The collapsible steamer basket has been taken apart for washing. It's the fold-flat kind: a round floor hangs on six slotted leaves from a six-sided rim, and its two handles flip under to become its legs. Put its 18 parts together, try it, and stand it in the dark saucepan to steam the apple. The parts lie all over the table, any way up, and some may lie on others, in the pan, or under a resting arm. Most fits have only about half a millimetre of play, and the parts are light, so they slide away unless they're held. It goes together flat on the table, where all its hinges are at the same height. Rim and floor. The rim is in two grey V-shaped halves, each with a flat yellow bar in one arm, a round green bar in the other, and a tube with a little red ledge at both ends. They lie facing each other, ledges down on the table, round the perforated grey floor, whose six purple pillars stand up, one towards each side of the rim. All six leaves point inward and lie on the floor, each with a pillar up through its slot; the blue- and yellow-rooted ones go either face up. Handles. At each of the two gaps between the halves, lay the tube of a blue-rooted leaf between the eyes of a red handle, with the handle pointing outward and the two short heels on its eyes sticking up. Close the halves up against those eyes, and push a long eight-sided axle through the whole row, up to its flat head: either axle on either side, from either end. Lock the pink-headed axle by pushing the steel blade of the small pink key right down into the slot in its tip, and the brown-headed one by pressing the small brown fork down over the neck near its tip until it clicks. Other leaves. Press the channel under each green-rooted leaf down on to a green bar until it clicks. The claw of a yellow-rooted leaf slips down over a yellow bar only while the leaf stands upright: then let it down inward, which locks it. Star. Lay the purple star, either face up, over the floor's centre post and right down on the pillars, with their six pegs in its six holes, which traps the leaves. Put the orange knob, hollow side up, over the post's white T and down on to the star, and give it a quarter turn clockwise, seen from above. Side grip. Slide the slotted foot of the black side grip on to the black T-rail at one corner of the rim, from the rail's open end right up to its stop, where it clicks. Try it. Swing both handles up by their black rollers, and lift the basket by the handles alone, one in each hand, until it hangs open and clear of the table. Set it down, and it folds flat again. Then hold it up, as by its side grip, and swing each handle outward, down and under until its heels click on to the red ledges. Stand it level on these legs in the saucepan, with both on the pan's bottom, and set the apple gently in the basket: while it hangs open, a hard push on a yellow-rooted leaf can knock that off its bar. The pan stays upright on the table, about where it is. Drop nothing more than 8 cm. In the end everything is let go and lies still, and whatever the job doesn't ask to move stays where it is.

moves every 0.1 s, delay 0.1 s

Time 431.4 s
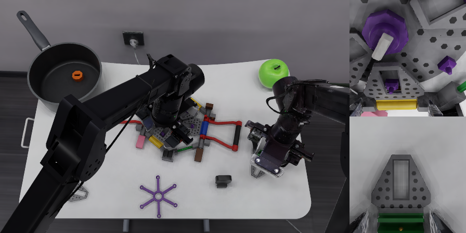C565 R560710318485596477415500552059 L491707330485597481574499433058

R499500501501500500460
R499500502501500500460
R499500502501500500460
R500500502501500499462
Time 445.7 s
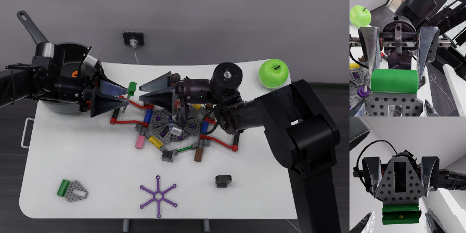C565 R481668343400496494507442419048 L475669340599514494504440420052

R501498501 L500502500
R501498502 L499502500
R501498502 L499502500
R502498502 L499502500
R501498501 L500502500
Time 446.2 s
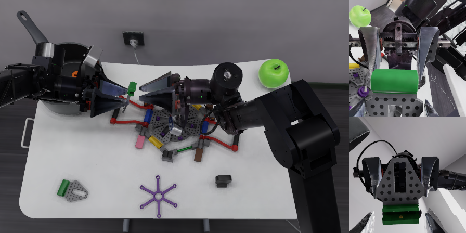C565 R481668343400496494507442419048 L475669340599514494504440420052

R501498501 L500502500
R502498502 L499502500
R501498502 L499502500
R501498502 L499502500
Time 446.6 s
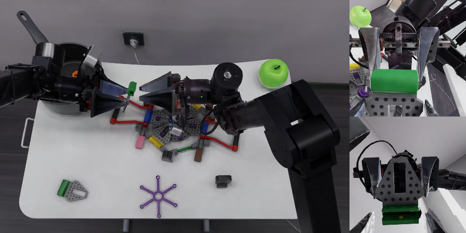C565 R481668343400496494507442419048 L475669340599514494504440420052

R502498502 L500502500
R502498501 L500502500
R501498501 L499502500
R501498502 L499502500
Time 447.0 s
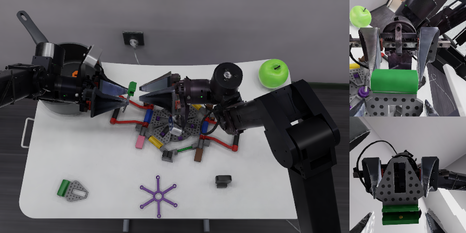C565 R481668343400496494507442419048 L475669340599514494504441420052

R502498502 L499502500
R501498502 L500502500
R501498502 L500502500
R501498502 L499502500
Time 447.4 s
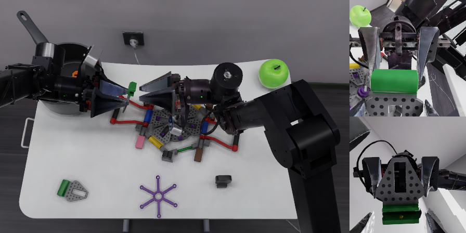C565 R481668343400496494507442419048 L475669340599514494504441420052

R501498501 L499502500
R502498502 L500502500
R508499502 L499495500
R513499502 L499487500
R513493507496504499500 L503490503496498505490
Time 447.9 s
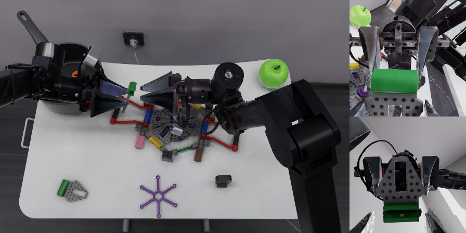C565 R483668343400496495507441419048 L475667340599514494504440420052

R509487511492507498500 L507497507494498509490
R509486516487510497500 L512509510489497514490
R511489520483512496500 L514515511486496516490
R514493521480514496500 L514521511484495518490
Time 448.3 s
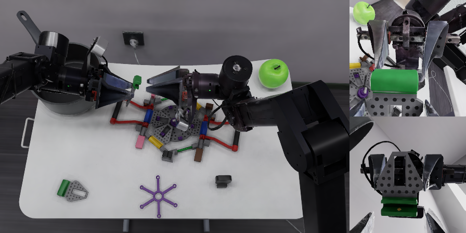C565 R487662347400499504498432427048 L480667344597525494512433427052

R515495519480514495500 L513521511485494518490
R516498517480514495500 L511521510485493518490
R518500515481514495500 L511521509485493518490
R519502513481515495500 L510521509486492519490
